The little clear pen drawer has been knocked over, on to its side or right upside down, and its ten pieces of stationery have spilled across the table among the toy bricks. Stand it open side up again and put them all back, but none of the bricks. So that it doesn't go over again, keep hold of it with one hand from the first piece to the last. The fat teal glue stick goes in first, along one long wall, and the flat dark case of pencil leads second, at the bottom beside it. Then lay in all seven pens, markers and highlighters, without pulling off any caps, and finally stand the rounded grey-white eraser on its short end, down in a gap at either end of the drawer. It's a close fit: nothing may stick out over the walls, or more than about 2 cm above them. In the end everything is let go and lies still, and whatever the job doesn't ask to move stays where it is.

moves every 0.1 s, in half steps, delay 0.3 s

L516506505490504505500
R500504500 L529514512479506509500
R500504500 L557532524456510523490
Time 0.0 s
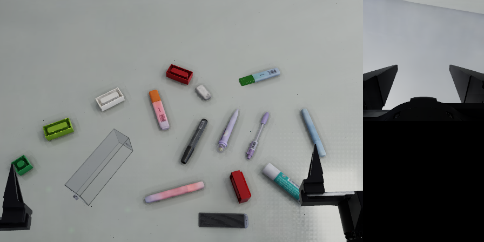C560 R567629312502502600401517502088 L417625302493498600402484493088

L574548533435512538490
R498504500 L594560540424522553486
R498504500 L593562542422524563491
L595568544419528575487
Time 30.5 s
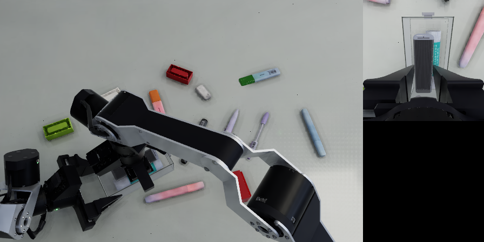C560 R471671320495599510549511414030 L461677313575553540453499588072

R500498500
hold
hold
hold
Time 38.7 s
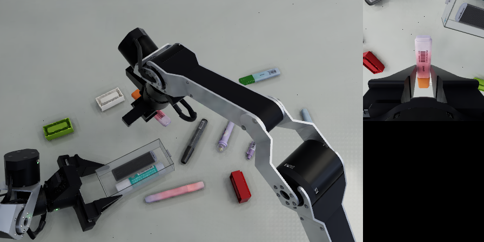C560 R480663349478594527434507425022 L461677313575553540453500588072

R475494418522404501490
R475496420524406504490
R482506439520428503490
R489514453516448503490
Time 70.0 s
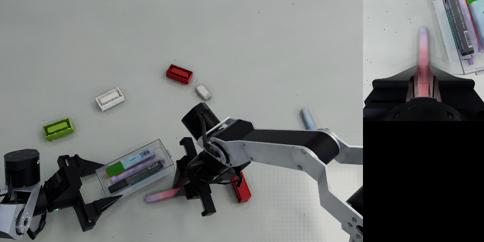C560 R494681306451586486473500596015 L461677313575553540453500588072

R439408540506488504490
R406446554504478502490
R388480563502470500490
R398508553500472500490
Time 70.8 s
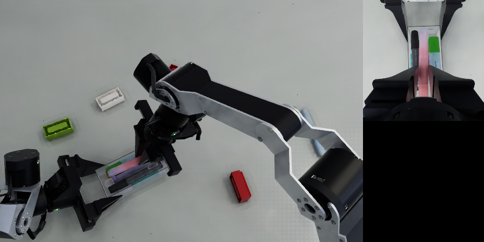C560 R474664318455586478454498589015 L461677313575553540453500588072

R490526501
R494512502
R496504500
hold
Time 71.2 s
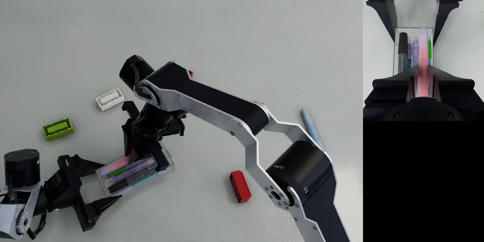C560 R469670320456586475451500587015 L461677313575553540453500588072

R496496500
R496496500
R496496500
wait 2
R500500500500500500514
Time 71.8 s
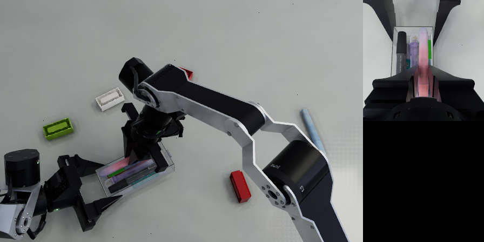C560 R468671320456586475450500587015 L461677313575553540453500588072

R500500500500500500506
R500484502
R498470504
R512454505502500500500
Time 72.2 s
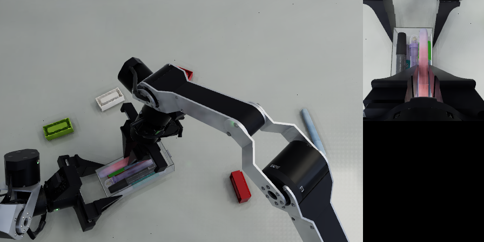C560 R468671320456586475450500587020 L461677313575553540453500588072

R524444506504498500500
R565456516514488497500
R600476527522478493500
R632496529521474487519
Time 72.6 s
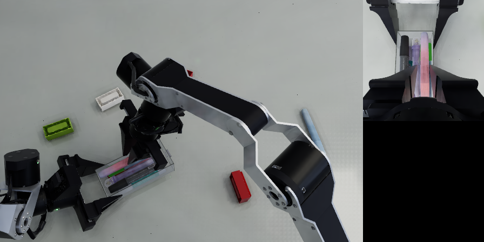C560 R469666320457587475450501587021 L461677313575553540453500588072

R644504528519470485519
R648506528517466485511
R646504528515464487500
R644504528511464487500
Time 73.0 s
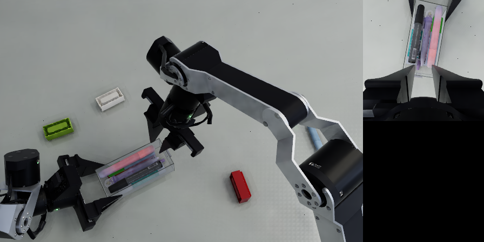C560 R488663326465592482434490575033 L461677313575553540453500588072

R644506528507464484500
R644506528503462486500
R644506528499460488500
R644506530495460490500
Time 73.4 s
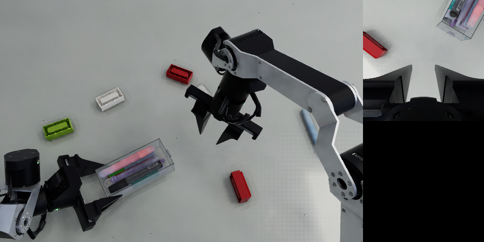C560 R517664332479597484415490551039 L461677313575553540453500588072

R644510532491460491500
R644510530486458493500
R644512528484456495500
R625522524482462499500
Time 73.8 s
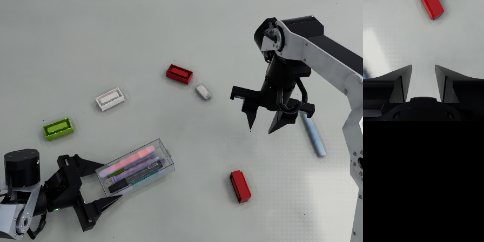C560 R545665338493598480402498521039 L461677313575553540453500588072

R607534519482468501500
R565540510488478501500
R534540502492490501500
R510522501496494502500
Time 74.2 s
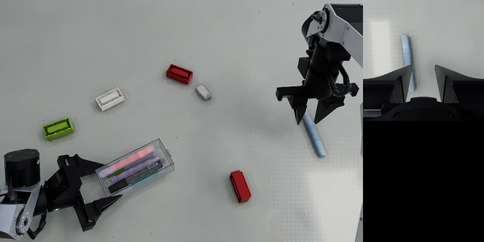C560 R572667343504595470401501490039 L461677313575553540453500588072

R504510500
hold
hold
hold
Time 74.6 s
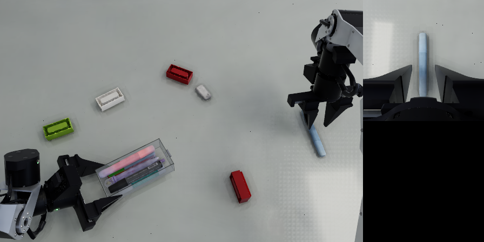C560 R578673343505594465402499482039 L461677313575553540453500588072

R502514500
R500530498
R500540500498502500495
R500546498498502500495
R498530498498500500486
R498512496498500500486
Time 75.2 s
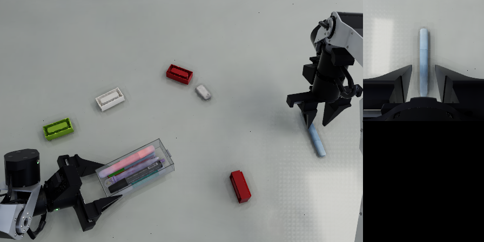C560 R578676345505594467402499482038 L461677313575553540453500588072

R500502498498500500486
R500502498500502500486
R500498500500502500488
R500492502502500500491
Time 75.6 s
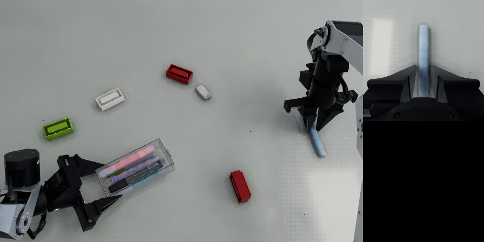C560 R578680345505594466402499482022 L461677313575553540453500588072

R498456502502500500495
R496420498500500500495
R466406492506508498495
R435412484512518495490
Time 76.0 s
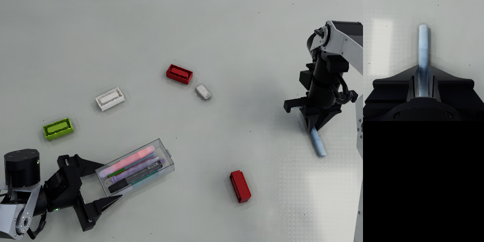C560 R578680344505594466402499482014 L461677313575553540453500588072

R388448469514528495490
R361478457516536495490
R351496454516540499490
R351500452514542501490
